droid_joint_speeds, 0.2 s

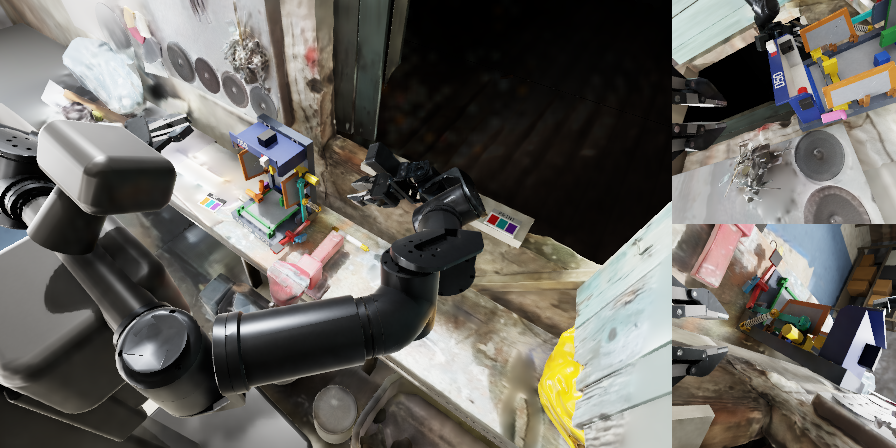R joints 89 -142 -69 -65 -56 -26 63, 530 -87 177, -14 80 -58, 89 36 28, 29. L joints -53 119 -97 -144 -143 43 -22, 321 261 330, 84 -51 17, 44 83 34, 18. Camera 12 -461 824, 48 41 -77, 65 -76 0

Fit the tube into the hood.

[0.63, 0.29, 0.20, 0.05, -0.55, 0.22, -0.43, 0.74, 0.00, 0.00, 0.00, 0.00, 0.00, 0.00, 0.00, 0.83]
